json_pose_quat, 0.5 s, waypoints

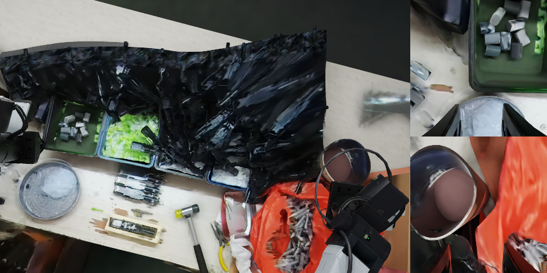R 478 -531 184, 40 -35 -85, -92 -13 -38, 43. L 453 195 121, 31 -6 -95, 14 -98 11, 35. Camera 348 -131 890, 27 -8 -96, 19 -97 13
{"right": {"position": [0.478, -0.531, 0.184], "rotation": [0.012, -0.700, 0.658, -0.276], "gripper": 0.043}, "left": {"position": [0.453, 0.195, 0.121], "rotation": [0.044, 0.985, 0.075, 0.152], "gripper": 0.035}}

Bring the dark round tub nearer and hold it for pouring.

{"right": {"position": [0.478, -0.539, 0.185], "rotation": [0.005, -0.688, 0.669, -0.281], "gripper": 0.042}, "left": {"position": [0.462, 0.191, 0.128], "rotation": [0.043, 0.982, 0.070, 0.169], "gripper": 0.034}}
